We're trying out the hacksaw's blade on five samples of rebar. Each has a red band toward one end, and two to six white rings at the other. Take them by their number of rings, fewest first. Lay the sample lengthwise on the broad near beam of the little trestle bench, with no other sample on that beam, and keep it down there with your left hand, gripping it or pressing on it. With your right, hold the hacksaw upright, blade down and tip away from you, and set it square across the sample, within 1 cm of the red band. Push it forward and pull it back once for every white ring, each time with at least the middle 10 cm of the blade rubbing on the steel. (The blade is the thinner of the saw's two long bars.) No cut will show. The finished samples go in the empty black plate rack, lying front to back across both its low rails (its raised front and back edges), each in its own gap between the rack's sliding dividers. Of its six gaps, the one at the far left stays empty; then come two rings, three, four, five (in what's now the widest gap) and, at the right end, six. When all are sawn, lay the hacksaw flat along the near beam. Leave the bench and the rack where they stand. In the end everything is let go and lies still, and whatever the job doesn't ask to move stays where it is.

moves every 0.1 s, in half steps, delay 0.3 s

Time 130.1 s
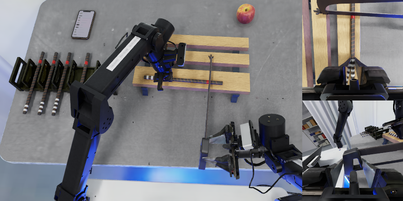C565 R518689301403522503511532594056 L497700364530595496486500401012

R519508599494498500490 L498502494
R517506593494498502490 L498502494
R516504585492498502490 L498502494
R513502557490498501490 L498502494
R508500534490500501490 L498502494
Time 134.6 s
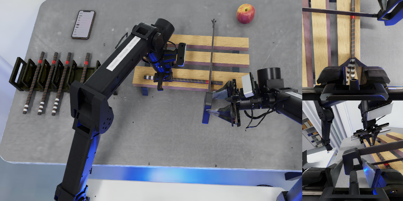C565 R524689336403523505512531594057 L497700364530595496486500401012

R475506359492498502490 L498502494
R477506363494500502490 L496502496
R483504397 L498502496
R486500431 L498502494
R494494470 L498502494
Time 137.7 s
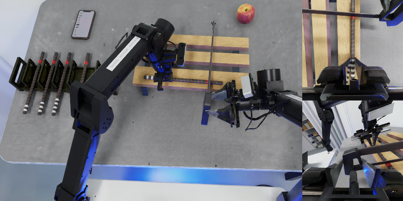C565 R523688336403522504511533594056 L497700364530595496486500401012

R481512373490500501490 L498502494
R477510359490500501490 L498502494
R479512361490502501490 L498502494
R485508395490502501490 L498502494
R488502429490502501490 L498502494
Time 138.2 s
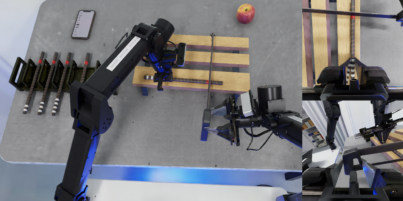C565 R520689315403523504511532594056 L497700364530595496486500401012

R499504480492504500490 L498502494
R505506514494502500490 L498502494
R511508556 L498502494
R516508579492500498490 L498502494
R519510595492500498490 L496502496
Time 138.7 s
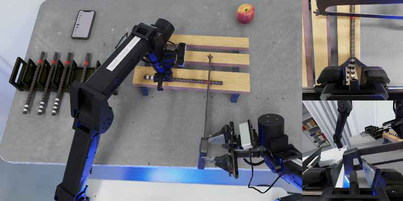C565 R518689302403522504511533594056 L497700364530595496486500401012

R521510599492500500490 L498502494
R521510593490500501490 L498502494
R520510585490500499490 L498502494
R515508557488500499490 L498502494
R512506535488500499490 L498502494
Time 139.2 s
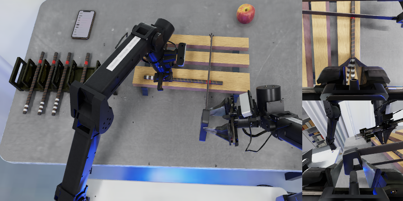C565 R521689327402522504511531594056 L497700364530595496486500401012

R503508490488502499490 L496502494
R498512454490502499490 L496502496
R487512405490500499490 L498502494
R479514373490500501490 L498502494
R477512357488500501490 L498502494
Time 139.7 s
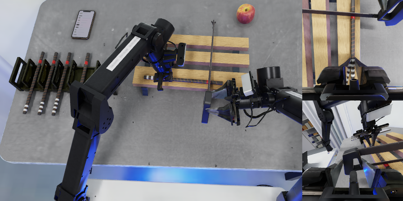C565 R523688334403522505512531594056 L497700364530595496486500401012

R479512361488502501490 L498502494
R485508395490502501490 L498502494
R490506426490502501490 L498502494
R499506480490504499490 L498502494
R505508514490502499490 L498502494
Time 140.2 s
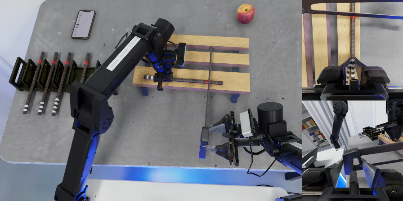C565 R518689303402522503510532594056 L497700364530595496486500401012

R513508555492502498490 L498502494
R516510577492502498490 L496502496
R521512595492502498490 L496502496
R521512601490500499490 L498502494
R521512595488500499490 L498502494
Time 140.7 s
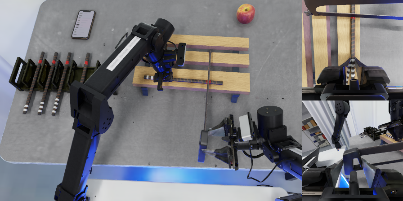C565 R519689311403522504511532594056 L497700364530595496486500401012

R520512583488500499490 L498502494
R515510555486500499490 L498502494
R512508535486502499490 L498502494
R503510490488502497490 L498502496
R498514456490502497490 L496502496
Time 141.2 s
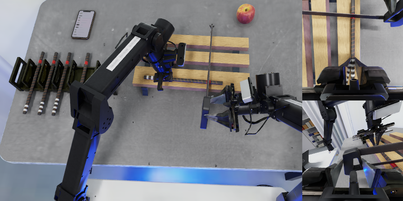C565 R523688335402521504510531595056 L497700364530595496486500401012

R489516404488502499490 L498502494
R481516371488500501490 L498502494
R479514357486500501490 L498502494
R479514361486502499490 L498502494
R484510393488502499490 L498502494
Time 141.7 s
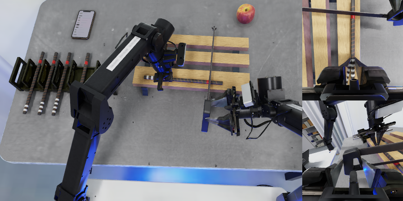C565 R521689322403522504511530595056 L497700364530595496486500401012

R490506424488502501490 L496502496
R496484464488504499490 L496502496
R499462484490504499490 L498502494
R502474496492502498490 L498502494
R502492498 L498502494
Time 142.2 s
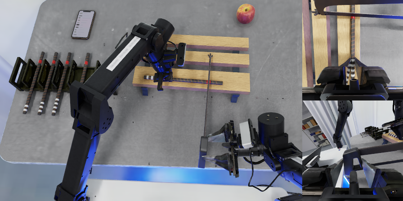C565 R517688299403522503511533594056 L497700364530595496486500401012

R502504498 L498502494
L498502494
L496502496
L496502496
L498502494
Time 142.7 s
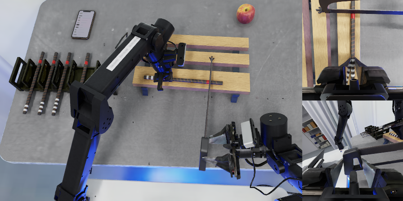C565 R518685299403523503512537592056 L497700364530595496486500401012

L498502494
R505480510502498498490 L498502494
R511462521504498494490 L498502494
R514464535506496494490 L488482491
R516476541504494494490 L477464485
R516490545502494494490 L449456481496480500490
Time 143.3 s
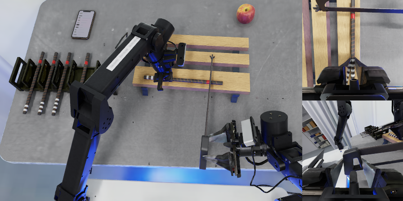C565 R519681302403525504513535593056 L497700364530595496486500401012

R516492547504492494490 L423450478496462500490
R516496541503488488490 L405458491500440500490
R518500535503486484490 L400474495500426500490
R522508529506478464490 L398482495500420498490
R525516527507470446490 L398482497502420498490
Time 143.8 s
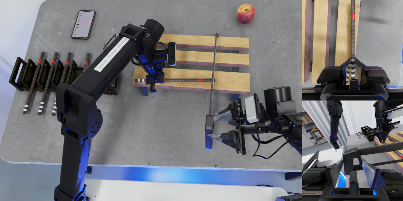C565 R523678316405533502512529595056 L485695361529596500506498400012

R529520525507464434490 L400480499502420498490
R531524520504464432490 L400480497502418498490
R537526522504464430490 L398482495502418500490
R539524524504464432490 L396482495502418500490
R543526526513458435490 L400482497504422500490
